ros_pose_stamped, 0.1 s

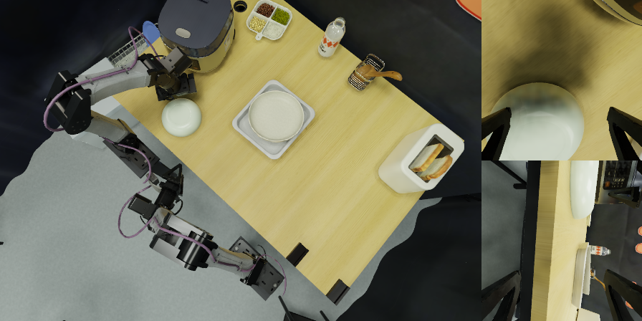R 55 108 25, 89 36 -29, 28 10 96, 80. L 273 303 84, 22 5 -97, 79 -59 15, 89. Camera 76 -178 1072, 15 14 -98, 68 -74 0
right_pose: {position: {x: 0.0547, y: 0.1079, z: 0.0246}, orientation: {x: 0.454, y: 0.664, z: 0.495, w: 0.329}}
right_gripper: {position: 0.0795}
left_pose: {position: {x: 0.2729, y: 0.3029, z: 0.0844}, orientation: {x: 0.886, y: 0.450, z: 0.111, w: 0.028}}
left_gripper: {position: 0.0890}

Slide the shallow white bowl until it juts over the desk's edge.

right_pose: {position: {x: 0.0538, y: 0.1052, z: 0.0203}, orientation: {x: 0.440, y: 0.664, z: 0.496, w: 0.346}}
right_gripper: {position: 0.0783}
left_pose: {position: {x: 0.2623, y: 0.3251, z: 0.0774}, orientation: {x: 0.889, y: 0.449, z: 0.089, w: -0.028}}
left_gripper: {position: 0.0891}
